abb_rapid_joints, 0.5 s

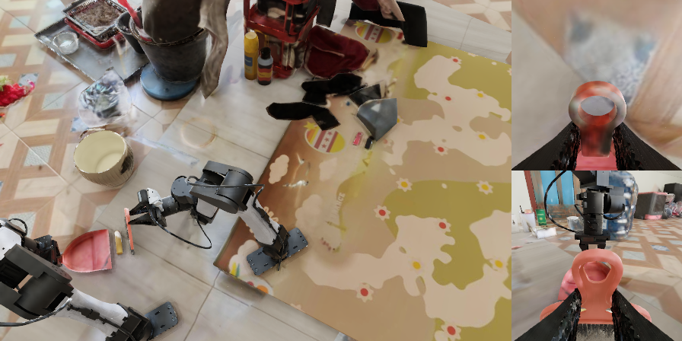R joints 36 115 36 81 -45 2, 281 119 139, 17 99 0, 99 -17 -1, 28. L joints 27 111 78 -57 0 -54, 313 388 40, -1 -1 -100, 99 -17 -1, 31. Camera -185 -43 1027, 42 -24 -88, -50 -87 0
T_ROB_R: MoveAbsJ [35.8,115.4,35.7,81.4,-44.6,1.9], vmax, fine, tool0;
T_ROB_R: g_MoveTo 28.4;
T_ROB_L: MoveAbsJ [26.5,111.5,78.1,-57.1,0.1,-53.8], vmax, fine, tool0;
T_ROB_L: g_MoveTo 30.9;

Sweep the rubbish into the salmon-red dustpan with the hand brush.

T_ROB_R: MoveAbsJ [36.5,117.3,34.3,84.7,-43.3,2.2], vmax, fine, tool0;
T_ROB_R: g_MoveTo 0.0;
T_ROB_L: MoveAbsJ [25.6,113.3,78.1,-55.4,-0.2,-53.7], vmax, fine, tool0;
T_ROB_L: g_MoveTo 0.0;
